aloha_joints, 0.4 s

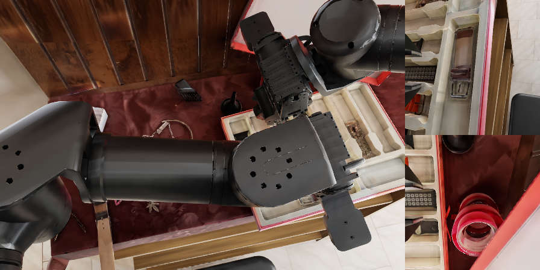R joints -112 -38 124 -102 -168 35 -72, 450 -195 39, 15 -26 -95, 8 -96 27, 34. L joints -84 1 -96 -103 -21 23 -75, 350 -204 41, 28 -24 -93, -9 96 -27, 33. Camera 162 23 627, 42 -9 -90, -20 -98 0
[-1.460, 0.020, -1.675, -1.804, -0.363, 0.399, -1.313, 0.31, -1.963, -0.667, 2.168, -1.773, -2.934, 0.610, -1.260, 0.32]

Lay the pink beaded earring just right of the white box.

[-1.464, 0.028, -1.663, -1.818, -0.362, 0.397, -1.325, 0.32, -1.975, -0.668, 2.166, -1.772, -2.948, 0.621, -1.266, 0.32]
